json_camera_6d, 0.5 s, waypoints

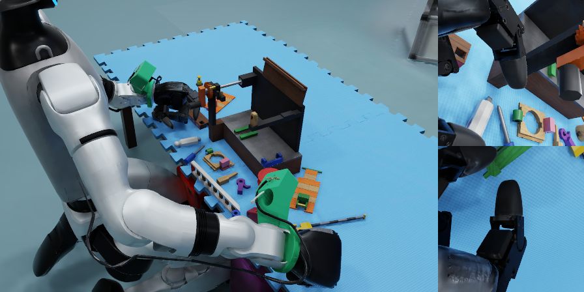R 141 178 748, -9 37 93, 99 -8 12, 19, tips 7 73 124, 4 101 118, -42 46 51. L -86 -62 1034, 29 81 -51, -94 33 -1, 51, tips -8 -57 130, -9 -117 125, -46 -48 60. Camera 655, 0 -79 -62
{"right": {"position": [0.141, 0.178, 0.748], "rotation": [-0.114, -0.927, 0.357, 0.990, -0.075, 0.121], "gripper": 0.019, "thumb": [0.007, 0.073, 0.124], "index": [0.004, 0.101, 0.118], "middle": [-0.042, 0.046, 0.051]}, "left": {"position": [-0.086, -0.062, 1.034], "rotation": [-0.160, -0.488, -0.858, -0.943, 0.334, -0.014], "gripper": 0.051, "thumb": [-0.008, -0.057, 0.130], "index": [-0.009, -0.117, 0.125], "middle": [-0.046, -0.048, 0.060]}}

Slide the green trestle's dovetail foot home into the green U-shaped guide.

{"right": {"position": [0.138, 0.182, 0.747], "rotation": [-0.086, -0.953, 0.290, 0.993, -0.059, 0.099], "gripper": 0.027, "thumb": [0.007, 0.073, 0.124], "index": [0.004, 0.101, 0.118], "middle": [-0.042, 0.046, 0.051]}, "left": {"position": [-0.086, -0.062, 1.034], "rotation": [-0.164, -0.483, -0.860, -0.939, 0.345, -0.014], "gripper": 0.057, "thumb": [-0.008, -0.058, 0.130], "index": [-0.009, -0.115, 0.125], "middle": [-0.046, -0.048, 0.060]}}
